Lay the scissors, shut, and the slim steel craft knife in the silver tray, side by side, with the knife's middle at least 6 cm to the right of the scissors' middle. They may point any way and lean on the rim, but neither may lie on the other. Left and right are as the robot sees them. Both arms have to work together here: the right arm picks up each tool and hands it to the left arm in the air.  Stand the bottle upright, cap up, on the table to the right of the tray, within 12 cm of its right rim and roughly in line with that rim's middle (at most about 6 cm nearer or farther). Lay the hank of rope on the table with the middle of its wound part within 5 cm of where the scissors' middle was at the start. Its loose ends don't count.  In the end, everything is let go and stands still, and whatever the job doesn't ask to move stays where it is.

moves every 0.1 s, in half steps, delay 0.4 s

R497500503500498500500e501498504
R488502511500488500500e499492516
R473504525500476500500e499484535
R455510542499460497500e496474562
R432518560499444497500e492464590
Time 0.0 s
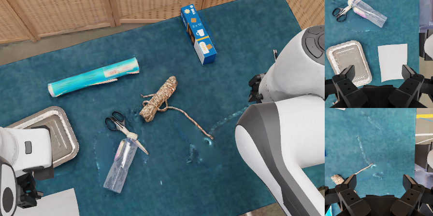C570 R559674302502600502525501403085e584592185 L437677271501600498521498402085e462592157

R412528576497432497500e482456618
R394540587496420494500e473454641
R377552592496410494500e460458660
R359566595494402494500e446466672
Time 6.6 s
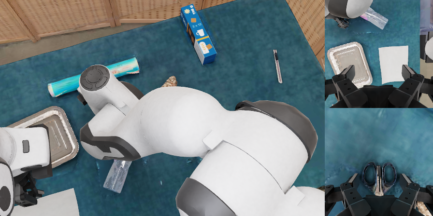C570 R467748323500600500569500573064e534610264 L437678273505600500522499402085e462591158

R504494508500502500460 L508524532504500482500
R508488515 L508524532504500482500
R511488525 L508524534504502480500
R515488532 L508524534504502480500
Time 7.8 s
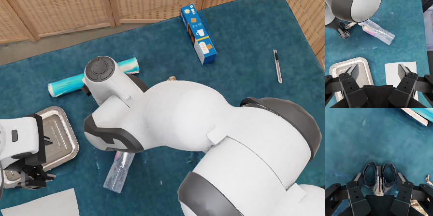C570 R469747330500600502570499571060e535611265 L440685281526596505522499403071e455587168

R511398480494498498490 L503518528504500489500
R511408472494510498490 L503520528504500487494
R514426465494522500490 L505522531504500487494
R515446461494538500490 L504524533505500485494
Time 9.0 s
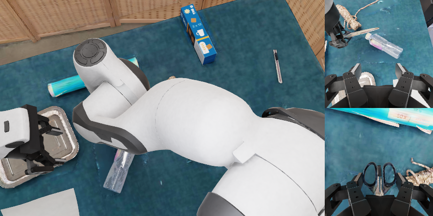C570 R468727330501600503588498548060e540602258 L443692290546588510522499403062e450584181

R517468455491560501490 L501528534504500487500
R517468455493560502490 L501528534502500486500
R517470453493558502490 L503526535503500484500
R517470453493558502490 L504526533503502484500
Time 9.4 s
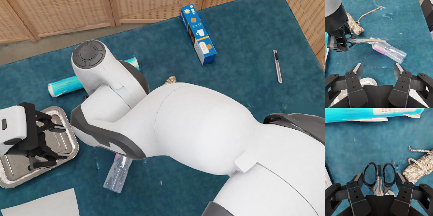C570 R468725328501600503598499521060e540601256 L444694293552584512523500403057e448584187

R517470453491558501490 L505526531503502484500
R517470453491560501490 L506526527504502482494
R517470453491560501490 L508524526502502482494
R517472453491560501490 L510522522502502482495
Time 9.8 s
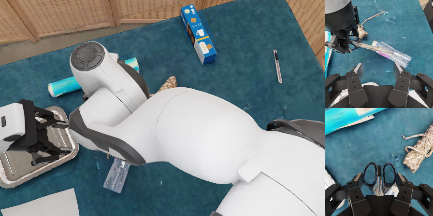C570 R468723326501600503600500493060e541599253 L445697297558580514524500403055e447584193

R516472452491558501490 L510522522502502482500
R516472452493558502490 L510520520503502484500
R517472453493558502490 L509520518503504484500
R518472451493558502490 L511522518502504488500
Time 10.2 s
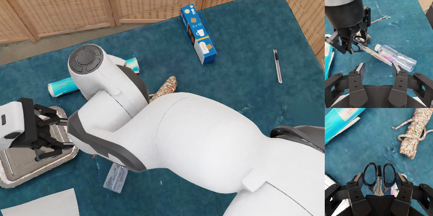C570 R468721323501600503594500465060e541597250 L446700300563576516525501403049e447584200

R518472451491558501490 L513522519501502492500
R518472451491560501490 L515524518500502494500
R517472453491560503490 L517524518
R517472453491560503490 L518526516
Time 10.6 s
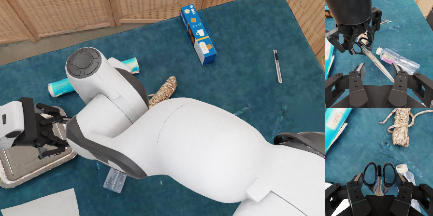C570 R468719320501600504580501440060e542596248 L447702302567572517524501403048e446585205

R517472453491558503490 L518528516
R519472454491556501490 L518528514
R517474453491554501490 L518530514
R518478458491540501490 L515524513
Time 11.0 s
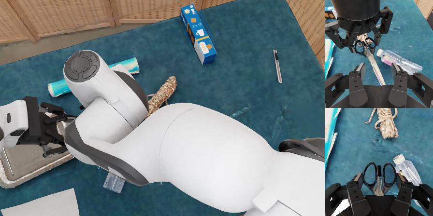C570 R468717318501600503560502420060e543595246 L449704304569570517524500403048e447586209

R517480461491530501490 L513524513
R518482464491524501490 L512524514
R518484466491520501490 L510524514
R517486468491514501490 L510524514
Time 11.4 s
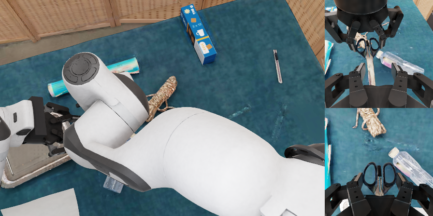C570 R468715315501600503537502407060e544594244 L452707304570569516523499403048e447586211

R516486470491510501490 L509526511
R516486471491506501490 L509524511
R516486471491506501490 L507524511
R516486471491504501490 L505520510
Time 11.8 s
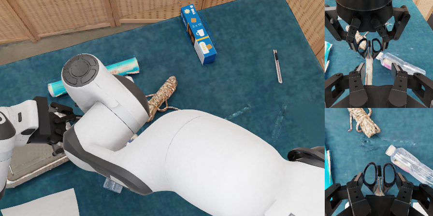C570 R469714314501600503527503404060e545593243 L454708305571569516523499403048e447587213

R514488475493504502490 L503518509
R510490482 L501516509
R506494489 L501514509
R503500497 L501514509
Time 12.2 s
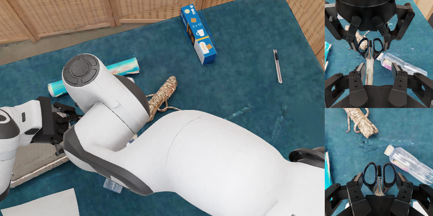C570 R469714313501600502525501403060e546593243 L455710305571569516523499403048e448587214

L502514507
R499504504 L501510504
R496504505 L499506504
R496504505
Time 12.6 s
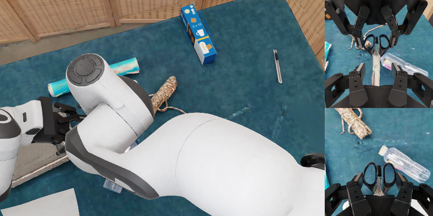C570 R471712310500600499523499403060e548591241 L455710306570569516523499403048e448587214

R496504505
R496504505
R496504505
R496504505
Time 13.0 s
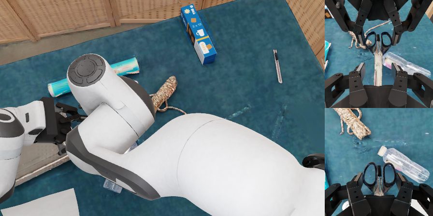C570 R471712310500600499523499403060e549591241 L455712306570570517523500403048e448587216

R496504505
R494502504
R494502504
R494500504
R494500504
R497498503
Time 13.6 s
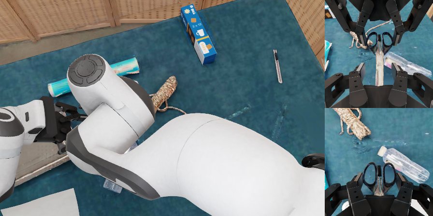C570 R471712310500600499523499403060e548591241 L455712307570570517523500403048e448588216

hold
hold
hold
hold
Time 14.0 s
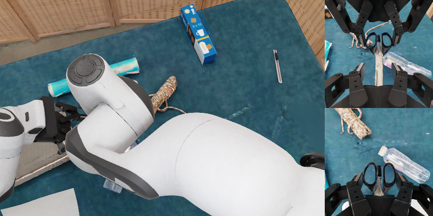C570 R471712310500600499523499403060e548591241 L455712307570570517523500403048e448588216

L501498498500500500460
L501498498500500500460
L501498498500500500460
L501498498500500500464
L501498498500500500473
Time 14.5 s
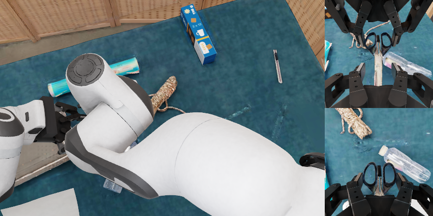C570 R471712310500600499523499403060e548591242 L455712307570570517523500403047e448588216

L501498498500500500482
L501498498500500500487
L501498498500500500487
R500500500500500500518 L501498498500500500487
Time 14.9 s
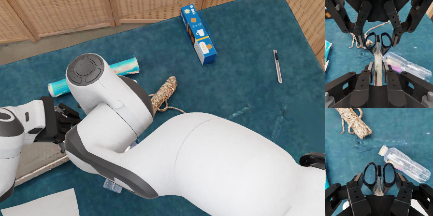C570 R471712310500600499523499403060e548591242 L455712307570570517523500403013e448588216

R500500500500500500518
R500500500500500500518
R500500500500500500512
R502478501 L493500496
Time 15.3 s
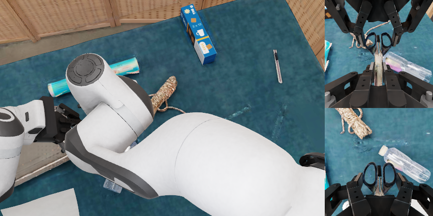C570 R471712310500600499523499403060e548591242 L455712307570570517523500403013e448588216

R506458502 L484500492
R528452511500494500500 L470500490
R554452520499488497500 L456500488
R581468529499482496500 L452502484500498500490
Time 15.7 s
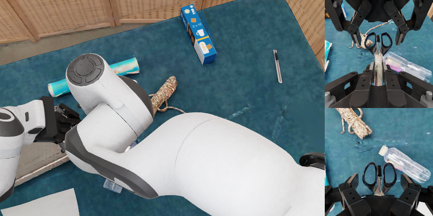C570 R470712310500600499523499403078e548591241 L455712307570570517523500403013e448588216

R596484534499478496500 L452502484498496499490
R605498532497476495493 L455504483498490499490
R608504529497474495493 L457506484498484499490
R604504528499474496494 L457508484498478499490
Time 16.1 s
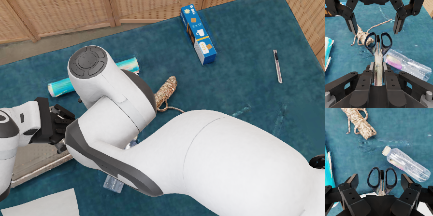C570 R472707314498600500526501404078e550590241 L451712306569570519526500403013e447588216

R601504527499474496500 L456510488498472499490
R596502527501472496500 L455508489500468500490
R596502529501472498500 L456508492499468502490
R595504531503472499495 L456506492497466501490
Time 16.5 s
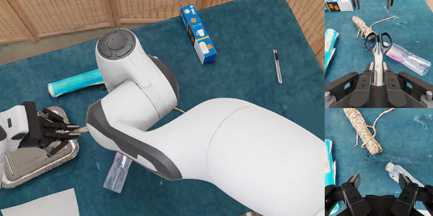C570 R485707321499600499537500407071e555589241 L444713305568570522532500405013e446587215

R595504531503474499495 L456506494497466501490
R595506531503474499495 L454506493498466499490
R593504531503474499500 L454506493500466500490
R592504532503474499500 L452506493499466502490
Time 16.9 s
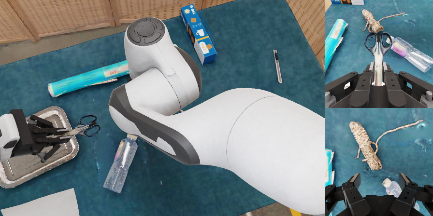C570 R498708327500600498549499413069e558588242 L437715303564571531545499410013e445587213

R591504532503474499500 L452506493497466501490
R591506532501474498495 L454506493497466501490
R589508531501472498495 L454506493498466499490
R588510533501472498495 L452506493500466500490
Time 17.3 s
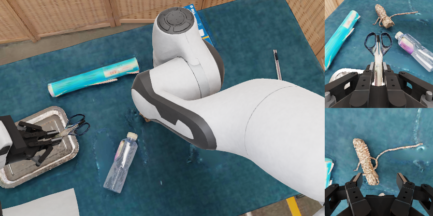C570 R513709335500600499560499420063e561588244 L429717302556571542560499420013e444587211

R586512534501474498500 L452506493500466500490
R585514536501474498500 L452506493499466502490
R584516538501474498500 L452506493499468502490
R581516541500476500500 L452506493499468502490
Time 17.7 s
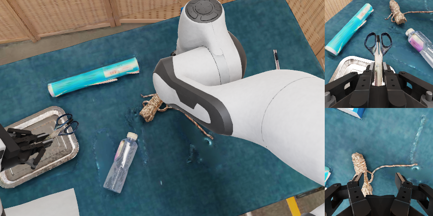C570 R525710341500600499569500428058e563588245 L424719301550572548571499429013e444586210

R581516543500476500500 L450506492499468502490
R579514547498476499494 L450508492499468502490
R579514549498474499494 L449508494499468502490
R578516551498474499494 L451512495499468502490
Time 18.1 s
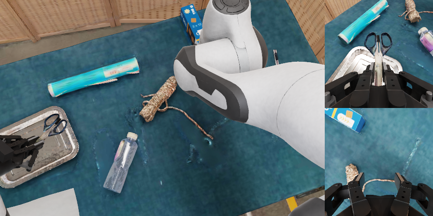C570 R538711346500600500578500437056e565589247 L417720300540573555581499442013e443586210

R578516551499476497500 L451516495499468502490
R581516550499476497495 L454520493499470504490
R579516549498476499500 L456526494497470503490
R579516549496474499500 L460530495497474503490
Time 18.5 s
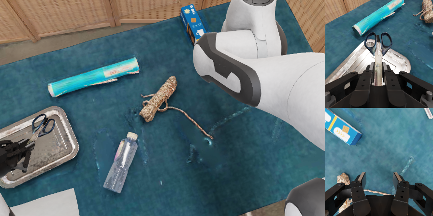C570 R551712352500600501585500448050e566590250 L410722298531573561590499456013e443586210

R581516550496474499500 L463534498497476503490
R581516550496476499500 L463542498496484505490
R579516547494476498500 L458548499496492505490
R577516546494476500494 L457554503498498506490
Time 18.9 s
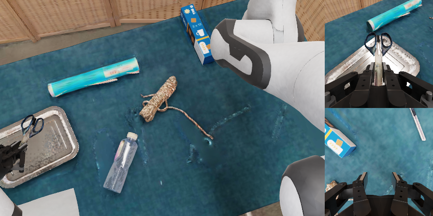C570 R563713359500600501591501459045e566592255 L404723297520573565596499472013e443587210

R577516546494474500494 L456558507
R575522546494474500494 L461562510
R574528545494474500500 L467564512
R568540543493474502500 L470560513
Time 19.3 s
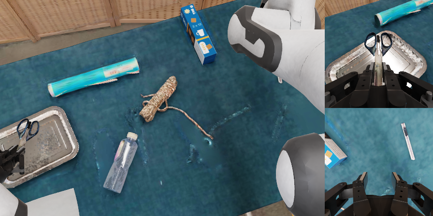C570 R576715367501600503595500470044e567595261 L401727295514574566598499480013e442588214

R558548540491474501500 L474552517
R539542530491480501500 L477538518
R528546524493484502500 L480530517
R518544521492486504500 L482526517
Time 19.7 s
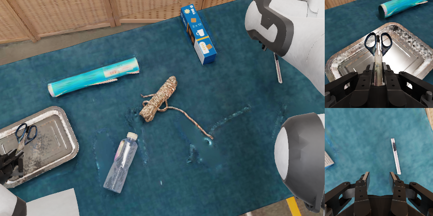C570 R591717374502600503599499485037e569599269 L398735294513575565598499481013e440591222

R515540518494486504500 L484522516
R515536518495488503500 L486520517
R510526514497492503500 L487518515
R506524513497494503500 L487516515
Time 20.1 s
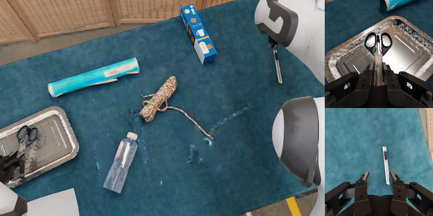C570 R597723378502600502600498493037e570604275 L397739294513575564598499481013e439593227

R503522509497494503500 L487514515
R503522509497494503500 L486514517
R505522510497494503500 L486514517
R505524510499494504500 L488514517
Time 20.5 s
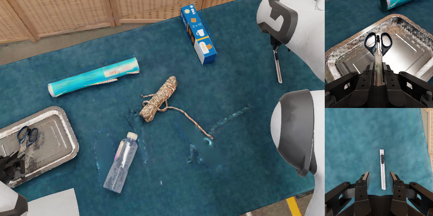C570 R600727379502600501600498499037e571607278 L396741294513575564598499481013e439594229

R507524511499494504500 L489514515
R503520509 L489514515
R501514509 L489512515
R498510508 L489512515
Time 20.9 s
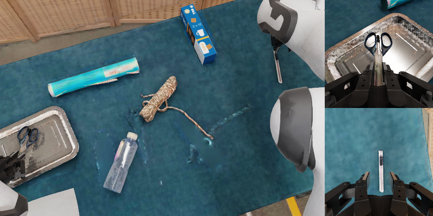C570 R601729380502600500600498502037e572609280 L396741294513575564598499481013e439594229

R496508507 L489510515
R496506507 L489510513
R499504504 L491510508
L496506505
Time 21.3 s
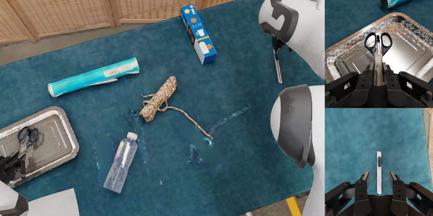C570 R602731380502600500600498504037e572610281 L396742294513575565598500481013e439595230

hold
hold
L503496499
L503496499
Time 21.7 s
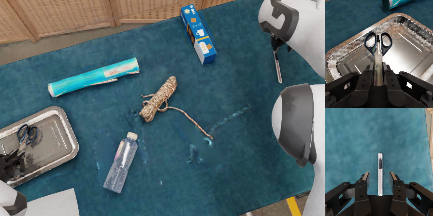C570 R602732381500600500600500504037e573611282 L395743296513574566598500480013e438596232

L503496499
L503496499
L503496499
L503496499
L503496499
L503496499
R499512496 L503496499500500500515
R501526496 L503496499500500500515
R502544494 L503496499500500500514
R504554495500498500500 L503496499500500500507
